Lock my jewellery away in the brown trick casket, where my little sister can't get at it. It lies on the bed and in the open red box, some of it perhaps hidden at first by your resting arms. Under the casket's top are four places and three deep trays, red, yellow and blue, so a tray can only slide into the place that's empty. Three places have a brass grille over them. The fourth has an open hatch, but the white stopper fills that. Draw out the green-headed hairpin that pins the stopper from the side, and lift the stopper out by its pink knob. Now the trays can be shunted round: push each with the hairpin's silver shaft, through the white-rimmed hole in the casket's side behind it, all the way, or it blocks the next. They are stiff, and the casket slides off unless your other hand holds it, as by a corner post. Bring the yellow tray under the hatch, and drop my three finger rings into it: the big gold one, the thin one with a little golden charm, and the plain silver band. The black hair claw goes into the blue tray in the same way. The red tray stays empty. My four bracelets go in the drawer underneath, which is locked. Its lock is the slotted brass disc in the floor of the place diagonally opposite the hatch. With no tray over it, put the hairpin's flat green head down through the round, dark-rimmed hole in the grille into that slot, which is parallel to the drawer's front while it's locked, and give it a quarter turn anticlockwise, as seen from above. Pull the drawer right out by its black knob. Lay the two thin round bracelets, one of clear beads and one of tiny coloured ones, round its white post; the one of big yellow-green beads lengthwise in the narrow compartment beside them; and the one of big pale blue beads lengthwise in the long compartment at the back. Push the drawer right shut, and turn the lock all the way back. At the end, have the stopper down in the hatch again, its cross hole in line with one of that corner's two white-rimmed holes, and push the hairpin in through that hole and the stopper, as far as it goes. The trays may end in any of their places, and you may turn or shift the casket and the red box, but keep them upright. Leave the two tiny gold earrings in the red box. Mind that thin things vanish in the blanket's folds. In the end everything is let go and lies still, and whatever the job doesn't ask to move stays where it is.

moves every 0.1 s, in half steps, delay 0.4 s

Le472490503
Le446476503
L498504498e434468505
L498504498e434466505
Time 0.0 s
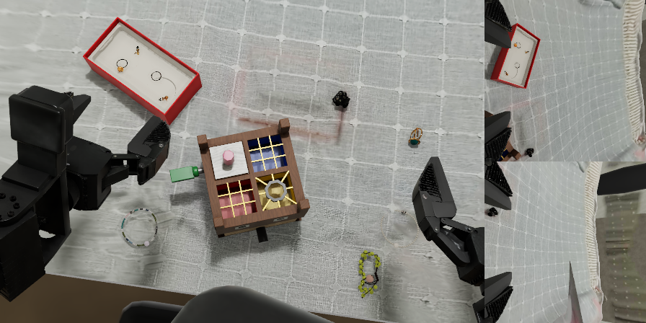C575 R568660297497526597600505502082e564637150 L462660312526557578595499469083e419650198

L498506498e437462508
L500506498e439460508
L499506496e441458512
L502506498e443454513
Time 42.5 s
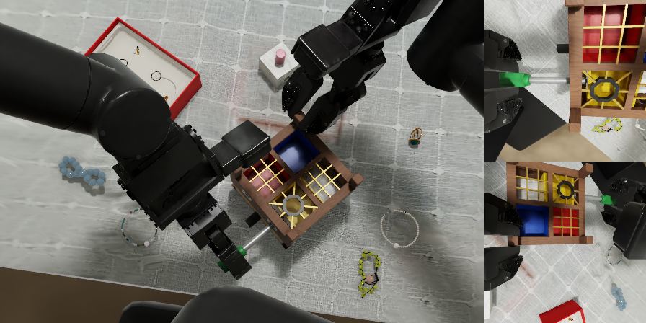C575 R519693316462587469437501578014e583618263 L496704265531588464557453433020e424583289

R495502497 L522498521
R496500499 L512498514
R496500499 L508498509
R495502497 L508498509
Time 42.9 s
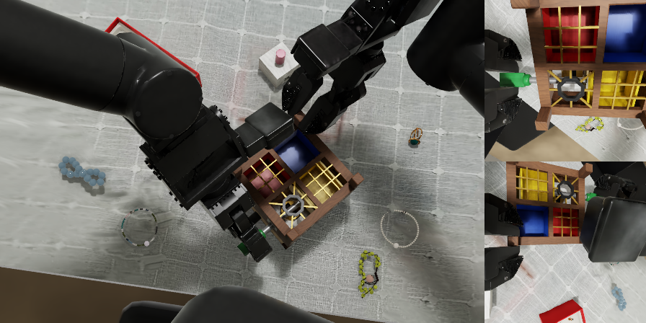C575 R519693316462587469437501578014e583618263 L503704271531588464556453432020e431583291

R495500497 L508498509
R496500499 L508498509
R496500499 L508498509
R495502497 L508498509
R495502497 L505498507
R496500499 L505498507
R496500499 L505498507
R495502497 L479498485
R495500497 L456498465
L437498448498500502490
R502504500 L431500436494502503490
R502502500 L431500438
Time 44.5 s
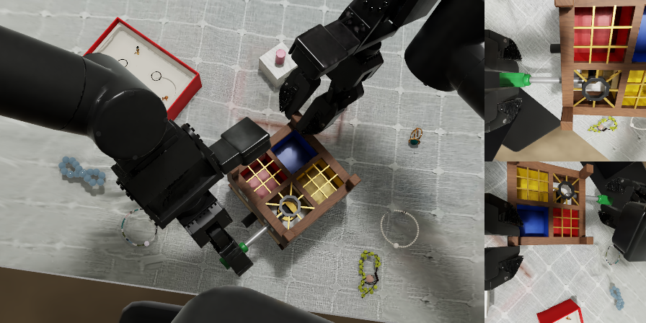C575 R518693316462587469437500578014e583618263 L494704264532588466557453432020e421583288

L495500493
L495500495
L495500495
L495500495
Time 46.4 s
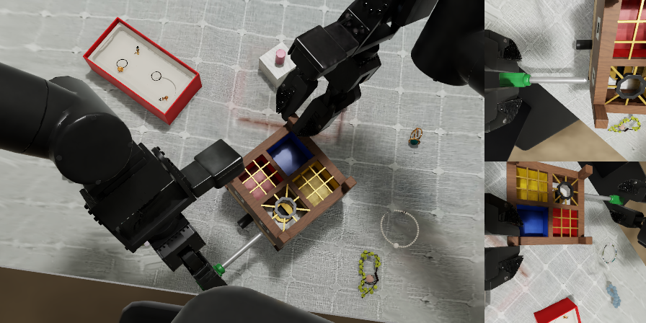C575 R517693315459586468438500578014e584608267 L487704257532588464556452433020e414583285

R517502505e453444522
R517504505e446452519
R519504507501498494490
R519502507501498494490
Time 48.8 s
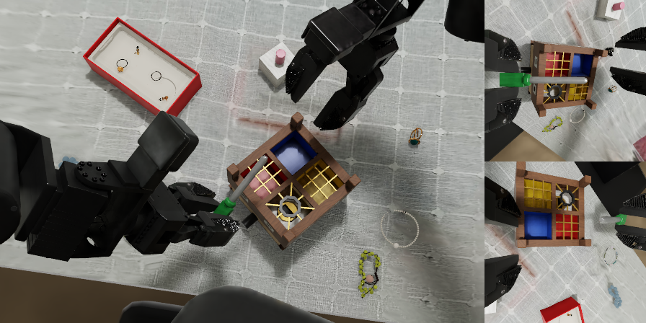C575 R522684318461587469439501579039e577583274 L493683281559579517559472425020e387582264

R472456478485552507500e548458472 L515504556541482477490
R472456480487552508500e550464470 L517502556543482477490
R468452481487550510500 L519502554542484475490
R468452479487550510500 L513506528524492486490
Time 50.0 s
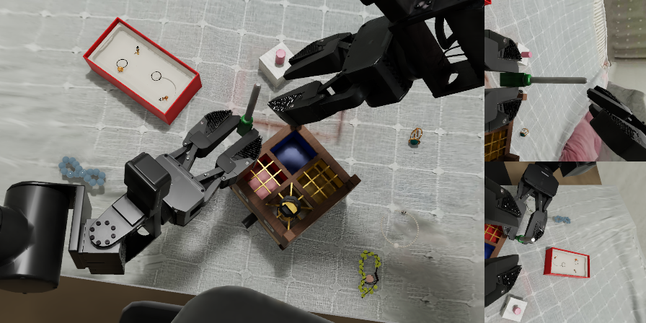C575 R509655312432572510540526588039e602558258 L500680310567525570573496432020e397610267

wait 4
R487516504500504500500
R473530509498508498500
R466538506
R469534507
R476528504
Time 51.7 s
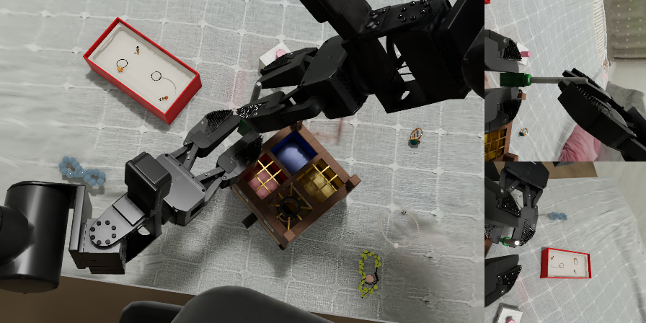C575 R500663314433573512544527586039e596563264 L500680310567525570573495432020e397610267

R500500498500498500490
R500500498500500502492
R500500498500500502492
R500500498500500500492
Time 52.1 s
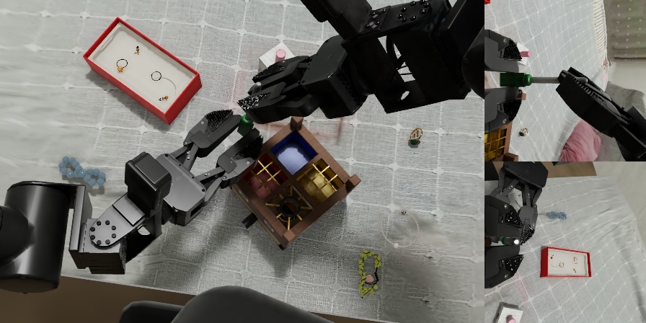C575 R500663314433573513545526585010e596563264 L500680310567525570573495432020e397610267

hold
hold
hold
hold
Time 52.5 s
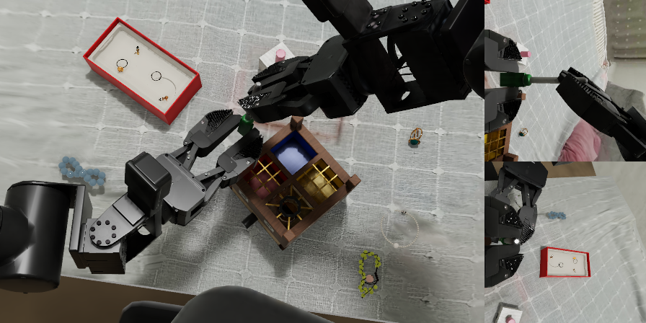C575 R500663314432573513545527585009e596564264 L500680310567525570573496432020e397610267

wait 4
L498500500500500500521
L498500500500500500521
L500500500500500500519
L500500500500500500509
hold
hold
hold
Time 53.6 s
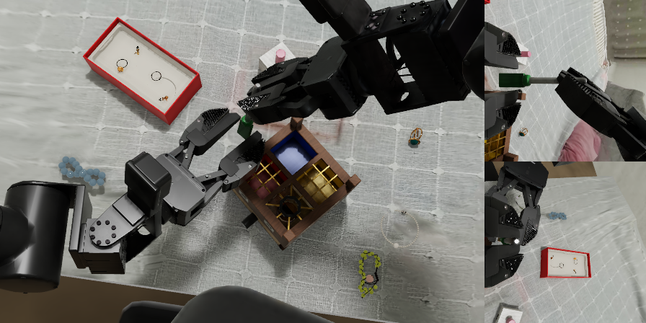C575 R500663314433573512544527586009e596563264 L500680310567525570573495432034e397610267

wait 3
L476492478
L454484453
L462508441488502514500
L485530444474506527500
R522502462509506494492 L505540434471510533500
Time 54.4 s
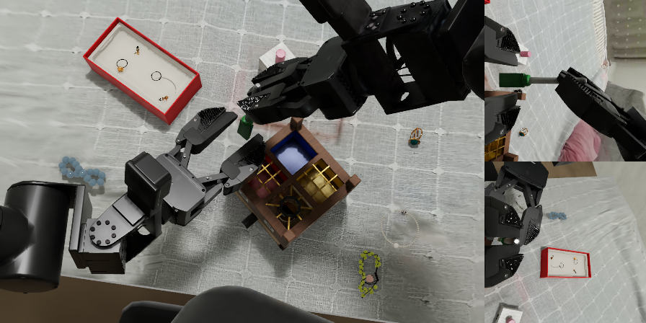C575 R500663314433573512544526586009e596563264 L500680309567525570573495432040e396609267

R544506422518514489492 L510548425471510535500
R550508388518514487492 L513554419469512535500
R546506383516514485492 L515554420469512535500
R543510394514514486492 L512572437473510535500
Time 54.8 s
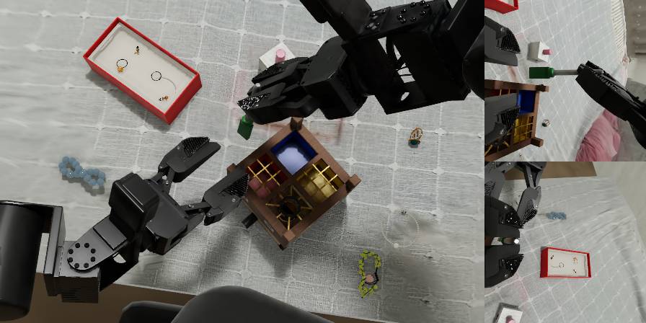C575 R501663313433573515546524585009e598563263 L494684298565542564571497430040e390603263

R540516400514512488492 L512586451477510530500
R522534436507506493492 L507556479487506518500
R505548467 L503518495497502507500
R501534492
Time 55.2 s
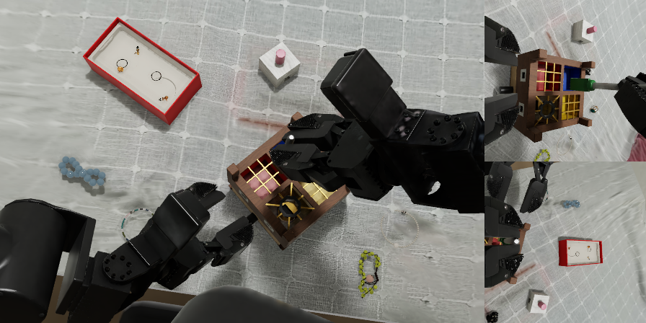C575 R512664296445576534558506581009e610562253 L496696282554570547567499426040e395600270

R503516495
hold
hold
hold
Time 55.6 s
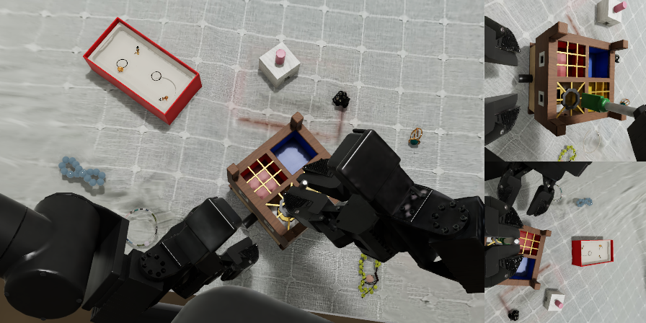C575 R516670286449577539561500579009e614566250 L497705277547579539564500423040e403602276

hold
R488506502488500490492 L505518505
R475510508477500482492 L510536511500502500500
R470502525476498478492 L514538512
R477506532476498476492 L518534513
R486506527488498486492 L518526511
R495506519 L514522510
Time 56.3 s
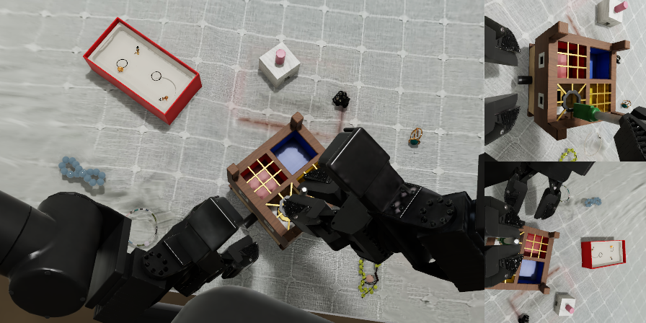C575 R515674284454582533562503578009e610565254 L497708278547579539564500423040e404603276

R501508504 L509512505
R496506501 L504504499
R495502505
R495502505
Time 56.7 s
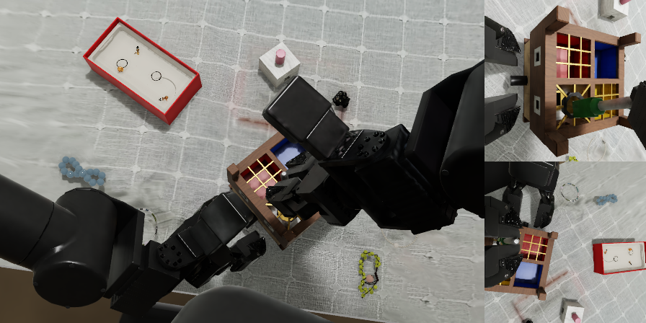C575 R511675289464591522562506578009e595558263 L500714281547579539564500423040e409607278

R503502493512500510492
R511502482524500520492
R521506468526502524492
R522510464526502524492
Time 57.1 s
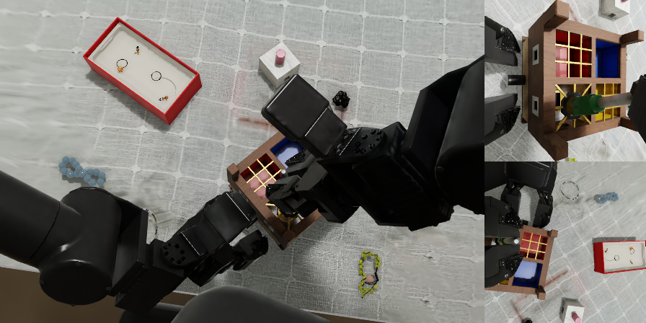C575 R511676290465591521562506578009e596560263 L501715281547579539564500423040e410608278

R516510473512502514492
R507508483
R499502494
R499502494
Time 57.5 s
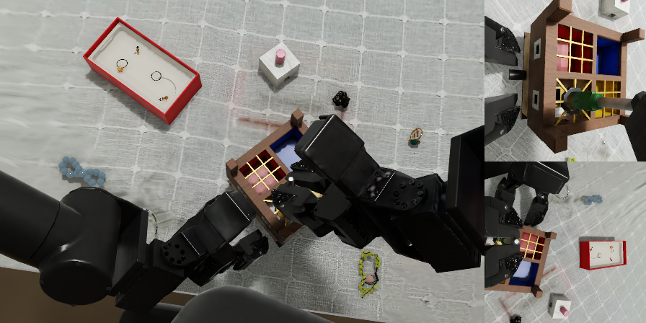C575 R513676288452580537561500579009e606566257 L501715281547579539564500423040e410608278

R499502494
R499502494
R499502494
R499502494
R499502496
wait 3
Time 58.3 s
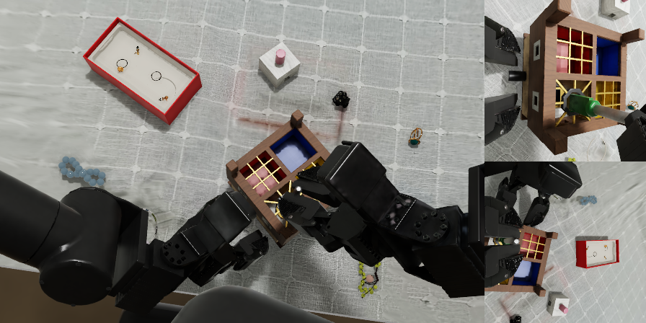C575 R514677286449576540562499579009e611571254 L501715281547579539564500423040e410608278

R502518498 L500500500500500498460
R502534498 L500500500500500498460
R504540499 L498500502502500500469
R502536502 L498502500500500502486
R502526502 L498502500500500500486
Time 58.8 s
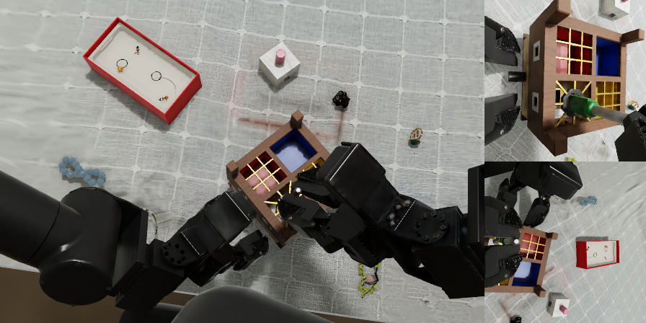C575 R514677285449576540561500579009e611571254 L501715281547579539564500423036e410608278

R502520502 L500502500500500500486
R501516504
R503520504
R506518501
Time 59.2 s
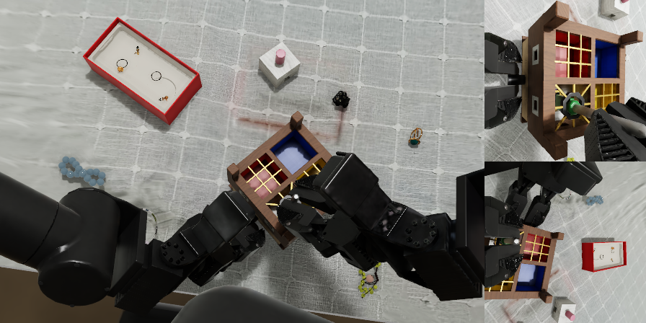C575 R514684284449577539561500579009e610576256 L501715281548579539564500423015e409608278

R510516496
R500500500500500500492 L500500500
R500500500
R502500500
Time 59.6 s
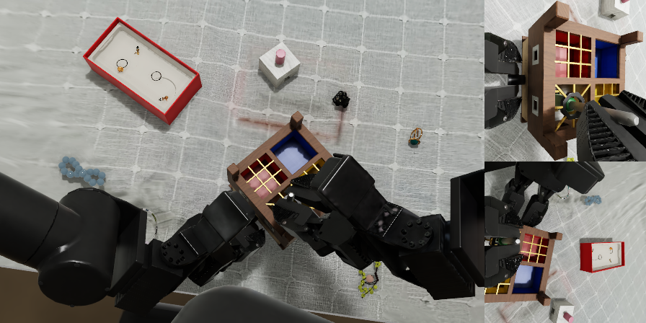C575 R513685285448575540561500579010e609578257 L501715281548579539564499423015e409608278

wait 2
R504482499
R506462499500500498492
R504448501
R497438509 L491504510
R493434509 L483510509
R500500500500500500492 L483512507
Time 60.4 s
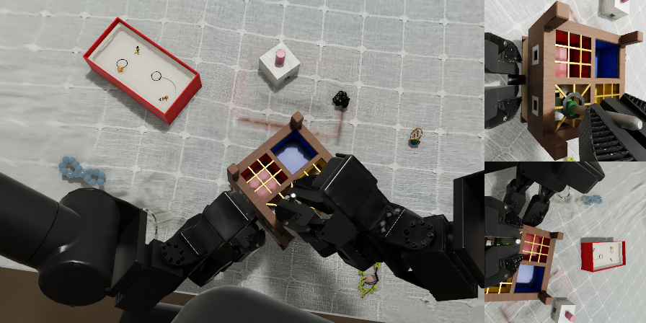C575 R514685284449576539562501579009e610577256 L502714281548579539564499423015e409608278

R500500500500500500492 L490504512
R507512495 L501498506
R504496501 L501498506
L501498506
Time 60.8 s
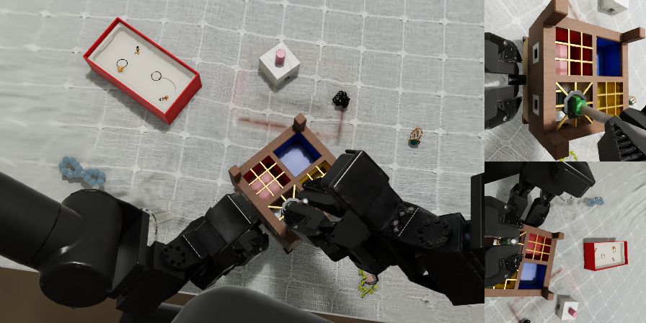C575 R516679283450578538562501579010e612572253 L502715280548579538563499423015e410608278

L499498506
R500484502499502496492 L499498506
R498468502499504494492 L501498506
R492458503501502494492 L499498506
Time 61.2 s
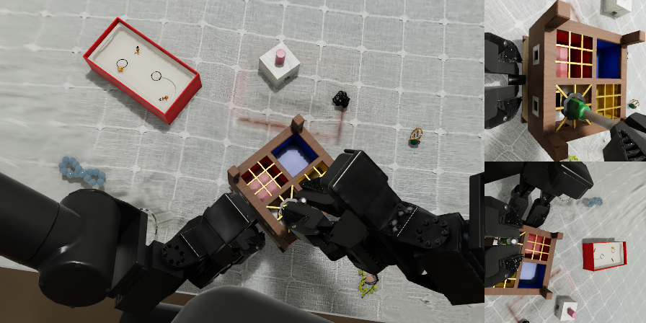C575 R516680283450578538562502578009e612571254 L501715280548579538564499423015e410608278

R491456508501502496492 L499498506
R498472500515500508492 L499498506
R507488493530498519492 L499498506
R520514472526502524492 L499498506
R519520470525504526492 L499498506
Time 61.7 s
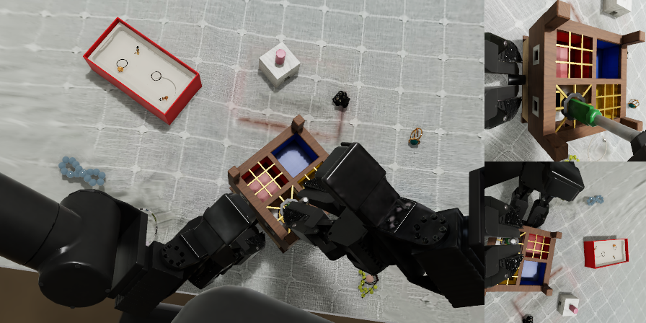C575 R516675282454581537564501577009e612568253 L501715280548579538564499423015e410608278

R515522481511504516492 L501498506
R511526492 L501498504
R503506504 L501498504
R502500502 L501498504
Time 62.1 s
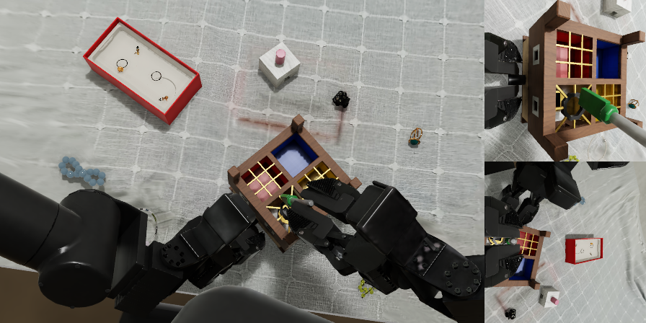C575 R517672281443564551563494577009e619575245 L501715280548579538564499423015e410608278

R506498501
R506498499
R495500509490500489492
R485504521476500480492
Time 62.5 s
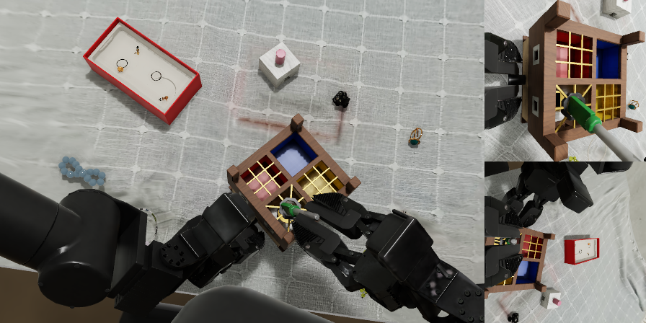C575 R519675278441561553564495576009e623581241 L501715280547579539564499423015e409608278

R476500526474496476492
R472500529476496476492
R481496521488496486492
R488492512
